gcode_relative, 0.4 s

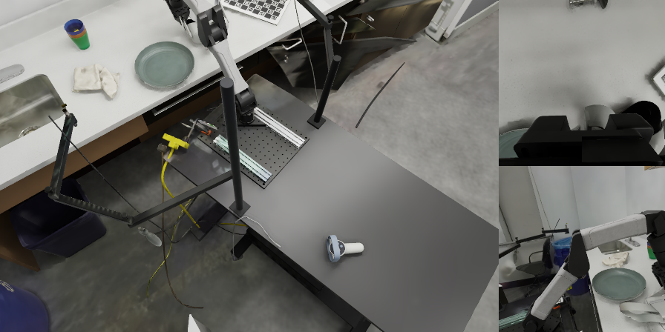R -408 -270 82, -36 -8 -93, -45 89 10, 20. Camera 869 -22 1208, -45 2 -89, 2 100 2

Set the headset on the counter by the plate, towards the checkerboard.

G91 G1 X6.5 Y3.0 Z15.0 A0.6 B0.4 C0.4 S21.1
